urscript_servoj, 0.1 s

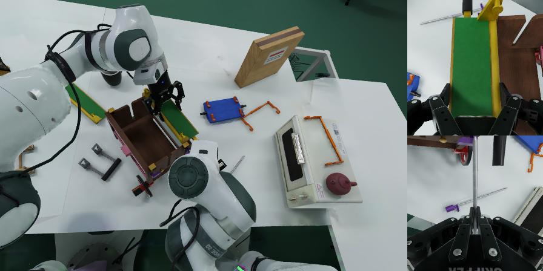R joints 2 -33 42 -137 -2 110 3, 317 -138 221, 24 -32 -92, 56 -72 40, 7. L joints -15 30 -18 -73 -21 92 118, 541 -3 219, -36 -35 -86, -61 79 -6, 73. Camera 150 11 868, 43 -18 -89, -2 -98 19
servoj([0.0276, -0.5801, 0.7333, -2.3939, -0.0355, 1.9135, 0.0459]) # right
rq_move(235) # right
servoj([-0.2704, 0.5294, -0.3204, -1.2806, -0.3595, 1.6124, 2.0525]) # left
rq_move(43) # left

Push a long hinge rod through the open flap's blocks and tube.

servoj([0.0159, -0.5607, 0.7489, -2.3744, -0.0534, 1.9124, 0.0633]) # right
rq_move(254) # right
servoj([-0.2684, 0.5412, -0.3220, -1.2630, -0.3662, 1.5931, 2.0471]) # left
rq_move(160) # left
